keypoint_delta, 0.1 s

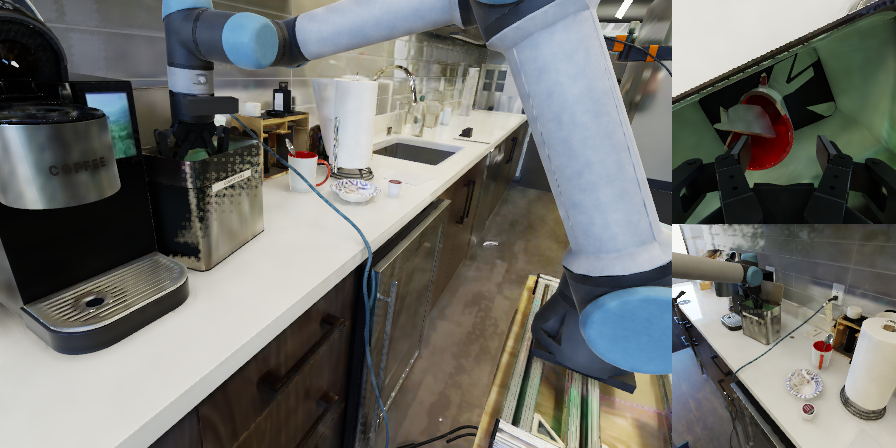R -259 221 692, -6 100 4, -70 -1 -72, 58. Camera 378, 3 41 91, 100 -6 0

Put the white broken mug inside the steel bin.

R513423504517501521480500483
